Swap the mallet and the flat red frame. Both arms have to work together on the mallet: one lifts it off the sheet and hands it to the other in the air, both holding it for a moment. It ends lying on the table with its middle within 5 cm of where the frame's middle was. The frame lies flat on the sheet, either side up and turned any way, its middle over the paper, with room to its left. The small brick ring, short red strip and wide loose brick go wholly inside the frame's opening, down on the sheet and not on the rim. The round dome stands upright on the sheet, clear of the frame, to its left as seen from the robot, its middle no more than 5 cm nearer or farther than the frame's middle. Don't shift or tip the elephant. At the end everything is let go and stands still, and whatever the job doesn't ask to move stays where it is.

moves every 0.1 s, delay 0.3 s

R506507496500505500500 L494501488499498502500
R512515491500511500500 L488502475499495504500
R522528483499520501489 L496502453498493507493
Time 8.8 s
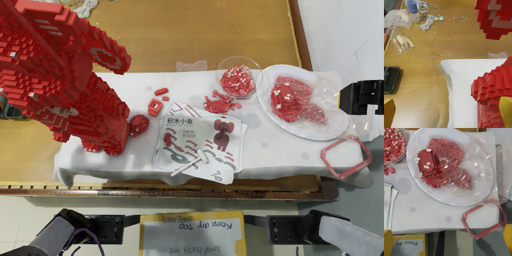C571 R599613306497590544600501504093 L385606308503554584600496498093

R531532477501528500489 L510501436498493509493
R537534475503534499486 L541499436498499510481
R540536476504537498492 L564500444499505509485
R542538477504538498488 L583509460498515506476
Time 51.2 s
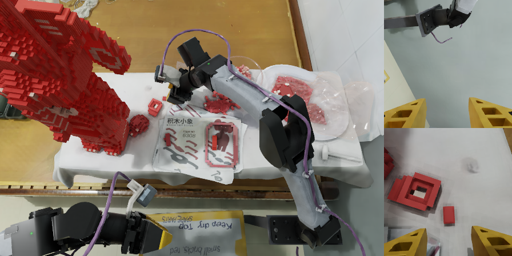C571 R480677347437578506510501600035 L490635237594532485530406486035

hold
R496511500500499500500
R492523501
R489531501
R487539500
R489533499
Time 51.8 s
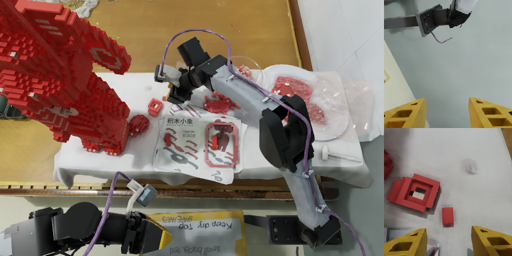C571 R480677348437577506510500600035 L490635237594532485530406486035

R490523500
R493511502
R495505503
R496505502
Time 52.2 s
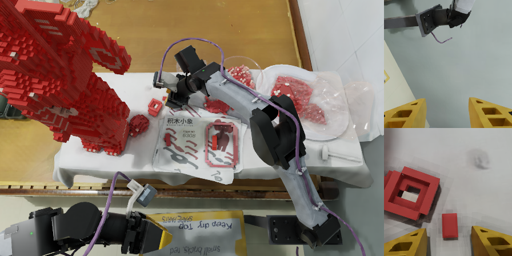C571 R478687348438578505508501600035 L490635237594532485530406486035

R497506500
R498507500
R498507499
R499507499
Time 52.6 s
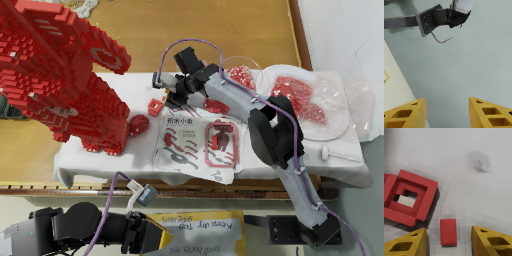C571 R477687348437577506508499600035 L490635237594532485530406486035

R499506499
R500504499
R500502500
R501502499
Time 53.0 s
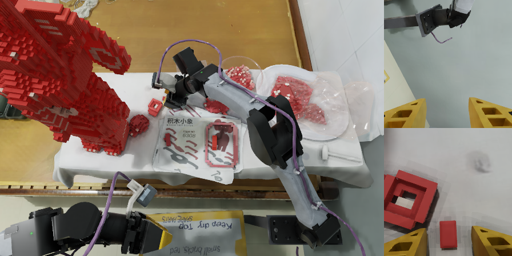C571 R476688348437577506509500600035 L490635237594532485530406486035

R501502499
R501502499
R501502499
R501502499
R501502499
R501502499
R501502499
R501502499
R501502499500499499465
R501502499500499499465
R500501499500499499487
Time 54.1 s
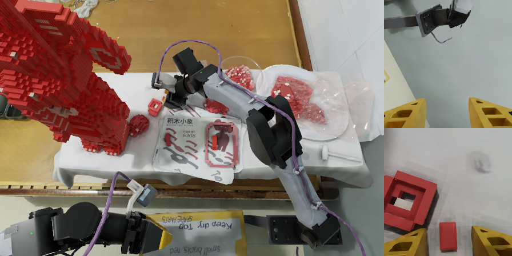C571 R476688348437577506509500600035 L490635237594532485530406486035

R500501499500499499488
R500501499500499499488
R501501499500499499488
R501500498
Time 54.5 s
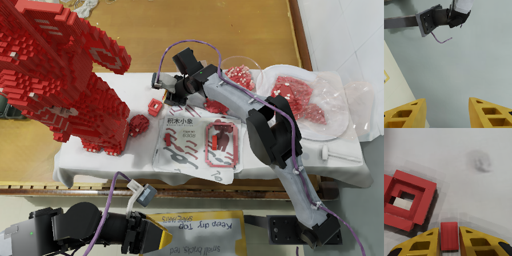C571 R476688349437577506509500600013 L490635237594532485530406486035

R501501498
R501501498
R501501498
R501501498
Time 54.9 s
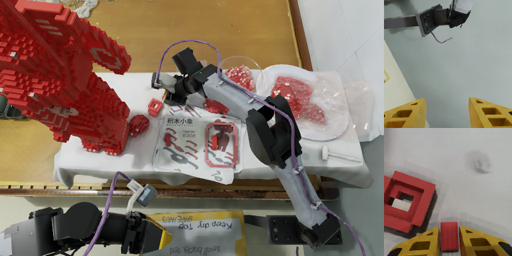C571 R476688349437577506509499600013 L490635237594532485530406486035

R501501498
R501501498
R501501498
hold
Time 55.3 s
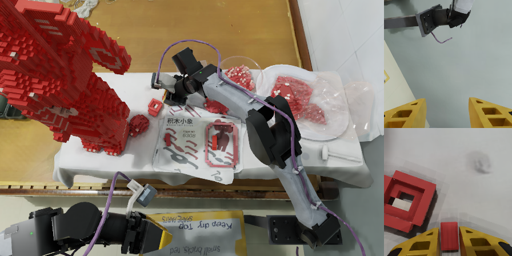C571 R476688349437578506508499600013 L490635237594532485530406486035

R501490499
R501479499
R502456499
R502434500
R519424492503500503490
R537422483504500504490
R557437468504499504490
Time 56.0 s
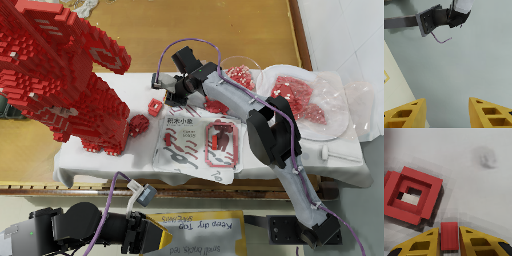C571 R477687347440580503508503600013 L490635237594532485530406486035

R566450466505499505490
R569466467506498507490
R564474469507497509490
R559476468509495510490
